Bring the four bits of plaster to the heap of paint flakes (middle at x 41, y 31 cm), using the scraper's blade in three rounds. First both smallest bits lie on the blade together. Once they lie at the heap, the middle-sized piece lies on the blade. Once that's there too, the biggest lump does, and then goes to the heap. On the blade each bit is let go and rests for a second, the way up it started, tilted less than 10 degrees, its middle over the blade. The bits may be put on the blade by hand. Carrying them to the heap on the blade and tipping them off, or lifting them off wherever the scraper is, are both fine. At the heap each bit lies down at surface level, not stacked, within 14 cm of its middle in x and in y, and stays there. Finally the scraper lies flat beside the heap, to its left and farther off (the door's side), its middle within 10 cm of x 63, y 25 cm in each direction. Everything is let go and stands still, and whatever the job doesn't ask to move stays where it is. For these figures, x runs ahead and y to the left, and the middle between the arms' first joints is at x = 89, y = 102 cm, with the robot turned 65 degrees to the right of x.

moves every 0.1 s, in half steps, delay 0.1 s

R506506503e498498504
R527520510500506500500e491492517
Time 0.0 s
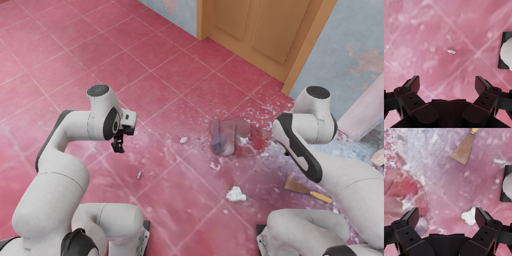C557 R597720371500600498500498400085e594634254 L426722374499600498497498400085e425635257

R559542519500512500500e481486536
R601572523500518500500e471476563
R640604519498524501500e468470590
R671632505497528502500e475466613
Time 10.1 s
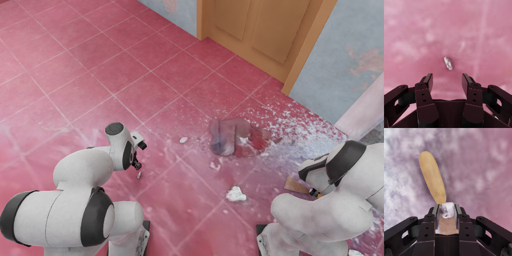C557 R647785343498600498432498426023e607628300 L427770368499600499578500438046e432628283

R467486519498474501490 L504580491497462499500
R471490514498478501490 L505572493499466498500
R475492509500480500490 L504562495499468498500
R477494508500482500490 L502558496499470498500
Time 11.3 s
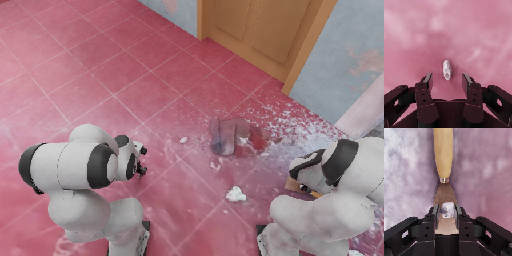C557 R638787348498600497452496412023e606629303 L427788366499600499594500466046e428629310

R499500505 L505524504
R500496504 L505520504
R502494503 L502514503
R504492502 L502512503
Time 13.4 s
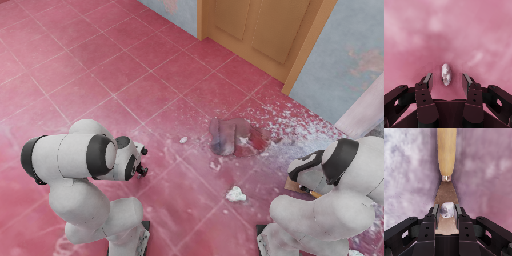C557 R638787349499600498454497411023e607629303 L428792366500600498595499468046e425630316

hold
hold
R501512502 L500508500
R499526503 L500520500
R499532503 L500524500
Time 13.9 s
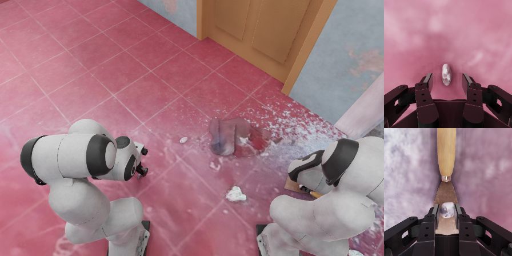C557 R638787348499600497455497411023e607629303 L427792367499600499594500467046e425630317

R500538504501502502490 L504530500502498499500
R502534508 L509526499
R504530511 L512522500
R505524513 L511518503
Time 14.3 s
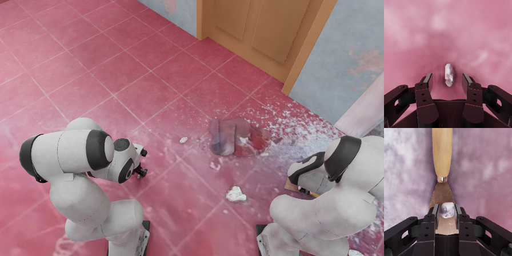C557 R637790347499600496455496411023e609630305 L426794366499600500595501468046e423631319

R507518517 L507514505
R506516518504502500529 L507510505497500499460
R506514519504502500529 L506510503497500499460
R506514518504502500529 L506508503497500499460
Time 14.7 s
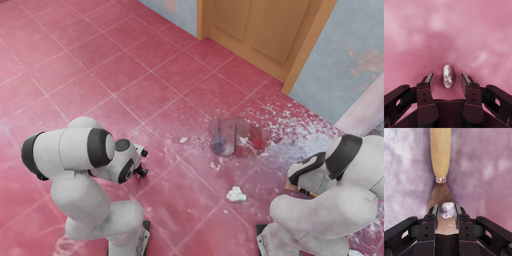C557 R637791347499600496454496411032e611630307 L427795366499600500595501468034e423632321

R505514513503502501520 L505506501497500499467
R503512510501502502511 L504504500499500498476
R501508506 L503502498500500500484
R501502502 L500502496500500500484
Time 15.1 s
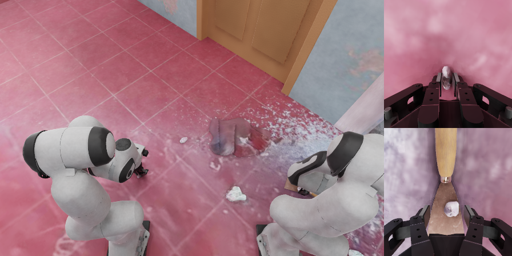C557 R638793349498600497454497411052e613631309 L428795367500600500595500467016e423632322

L498502497498498501484
R497496499 L498502497
R497494499 L498502497
R497494499 L498502497
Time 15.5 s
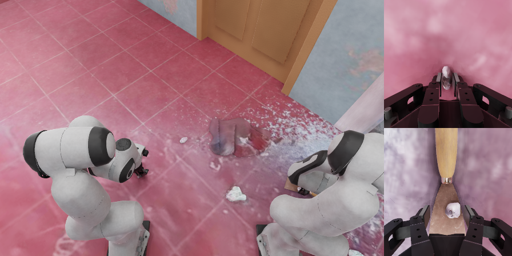C557 R638793349498600497453497412052e613632310 L428795367499600500595500468016e423632322

R499494498 L498502497
R501496497 L498502497
R506480494 L498492497
R513466490 L498482497
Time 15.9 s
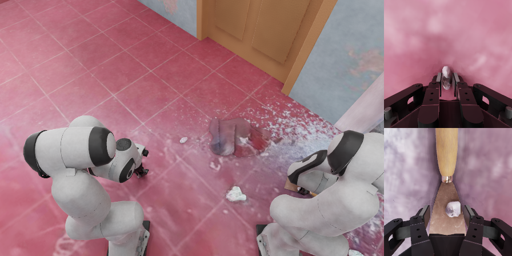C557 R638793349498600498453497412052e613631309 L428795367499600500595500469016e423632322

R537464476501498497500 L498462497
R558466460 L495444496
R562472451 L491434496501506502490
R563482445498500501500 L485426497504508502490
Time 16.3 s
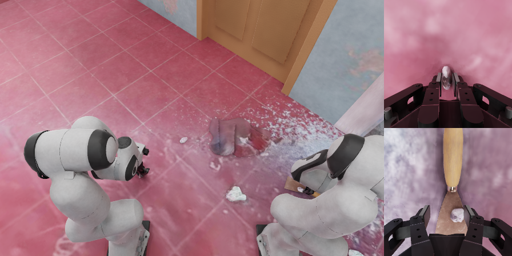C557 R646789347500600500454500411052e611630305 L430793367502600497596498471016e425631318

R557490451 L483428494505508504490
R548494459 L484434493505506504490
R539496468 L488440491505506504490e542484393
R533498477 L491448489505506504490e539488404
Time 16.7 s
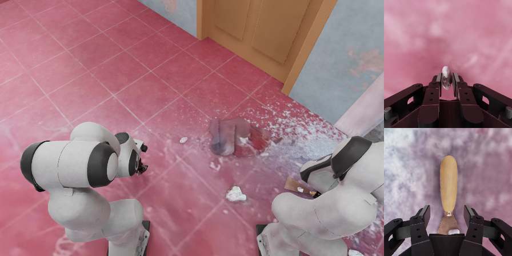C557 R654788341500600500453501412052e612630302 L429786368502600497595497470016e429628308

R523498484 L489460488505506504490
R520500486 L482464489503506505490
R517502486 L480468489503504505490
R517502486 L481470490503504505490
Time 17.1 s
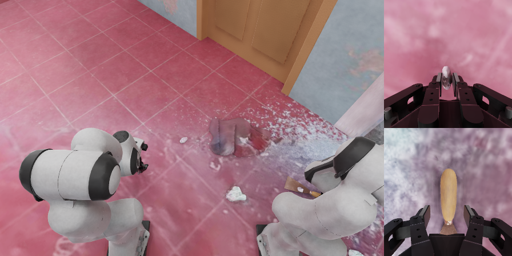C557 R658787339501600501454501411052e613630302 L430783368502600498595498470016e431627302

R519502485498500504500 L482470489503504505490
R519504485 L482470489503504505490
R517504486 L483470491502504503490
R512506489 L483474491502504503490
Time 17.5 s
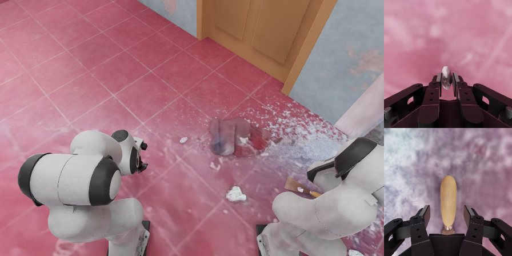C557 R660787338501600501454502411052e613630301 L429781368501600498595498470016e432627299

R508506493 L485478490502504503490
R504506495496500505500 L485480490503504505490
R502506496496500505500 L485482490503506505490
R501506495496500505500 L485484490502506503490
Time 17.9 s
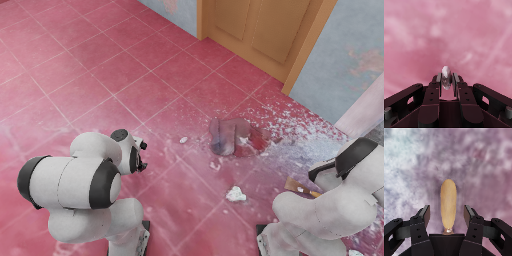C557 R661786337501600501454502411052e613630301 L429780367501600498595498469016e433627297

R501508495497500506500 L484484493504504502490
R502506496 L487486498
R502506499 L491490501
L497494502
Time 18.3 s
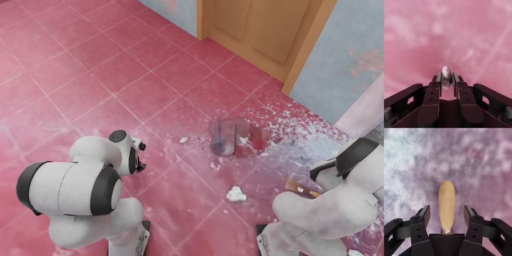C557 R661787336499600500454500411052e614630301 L427778366500600499595500468016e434627294

hold
R497500502
R497498502 L503504501
R497498502 L503504501
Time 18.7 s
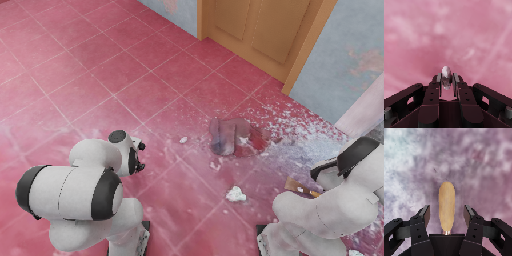C557 R661788337498600500454499411052e615630302 L427778366500600500595500468016e434627292

L503504501
L503504501
L503504501
L503504501
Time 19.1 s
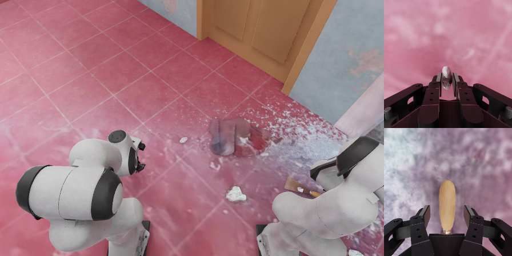C557 R661788337498600500454499411052e615630302 L427778366500600500595500468016e434627292

L503504501
L504504502
L502502503
L503500505
L501500506
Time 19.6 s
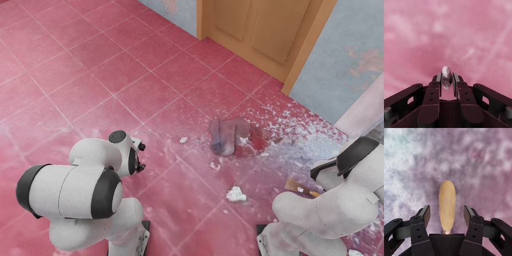C557 R661788337498600500454499411052e615630302 L427778366500600499595500468016e434627293

L501498506
L501498506
R500514500 L500500504
R500532500
R500540500
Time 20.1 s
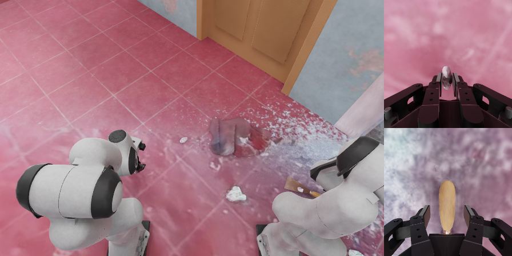C557 R661788337498600500454499411052e616631303 L427778366500600499595500468016e434627293

R500548500
R502542503
R505534504
R507524508 L504484502501502502490
